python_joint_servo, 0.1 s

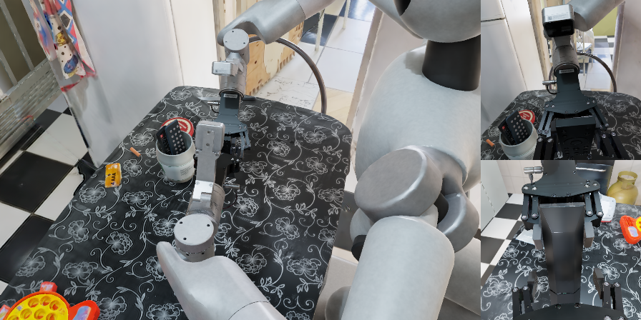R joints 96 32 -120 -85 80 -13 51, 366 81 263, -30 88 -37, 95 32 0, 69. L joints -42 84 65 -119 -69 -12 -36, 354 111 316, 32 -94 -14, -95 -32 -1, 41. Camera 68 611 916, 29 -60 -75, -90 -43 -1
right.servo_j([1.670, 0.557, -2.086, -1.486, 1.389, -0.233, 0.892])
right.gripper.move(0.069)
left.servo_j([-0.736, 1.461, 1.136, -2.070, -1.211, -0.205, -0.623])
left.gripper.move(0.041)

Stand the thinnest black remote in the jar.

right.servo_j([1.670, 0.564, -2.088, -1.488, 1.388, -0.234, 0.892])
right.gripper.move(0.070)
left.gripper.move(0.000)
